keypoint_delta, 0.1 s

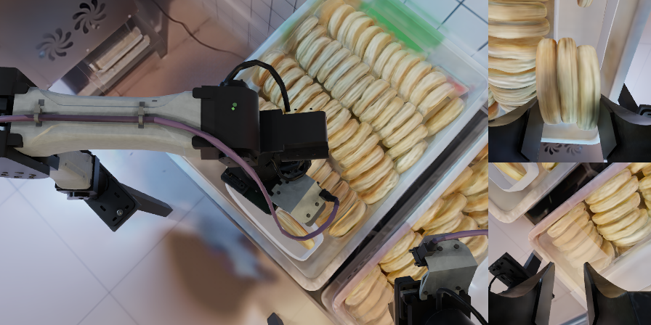R 240 568 -100, -6 91 41, 99 1 13, 33. L 21 618 113, 25 95 -17, -63 2 -78, 53. Camera 795, 0 98 21, 100 0 0

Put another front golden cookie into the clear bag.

R502501501495500499504499501 L502491491494496492498500476
